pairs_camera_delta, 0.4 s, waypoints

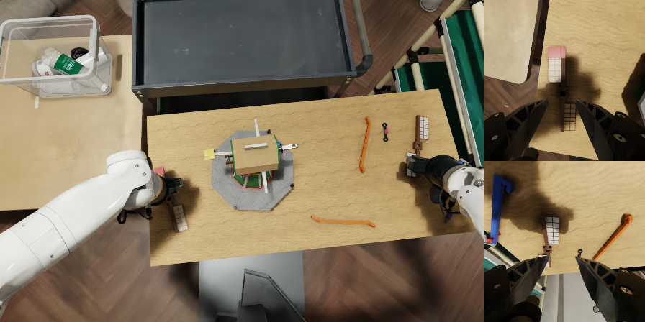R 509 -11 796, 6 -31 95, -99 -13 2, 45. L -222 98 790, 0 24 97, 96 -28 7, 44. Camera 861, 0 -24 -97

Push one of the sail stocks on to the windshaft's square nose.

R: position x=+47 y=-18 z=+32 rotation rx=-1.9 ry=+0.7 rz=+1.4 grip=+1 | L: position x=+0 y=-2 z=-1 grip=+1
